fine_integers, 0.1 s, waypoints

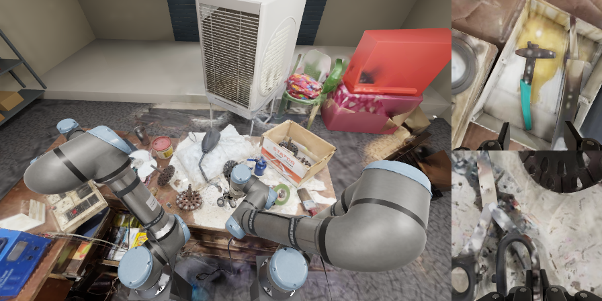R 334 -91 47, 16 4 -99, 23 -97 0, 10. L 528 684 86, 7 8 -99, 93 -37 4, 58. Camera -126 -59 955, 65 2 -76, 1 -100 -1
33399,-9132,4659,-30867,-3609,-2629,982,52831,68368,8566,-25738,-17524,-1635,5767

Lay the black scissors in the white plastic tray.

34093,-5060,12171,-30381,-5200,-3033,0,52824,68409,8597,-25620,-17442,-1631,5797
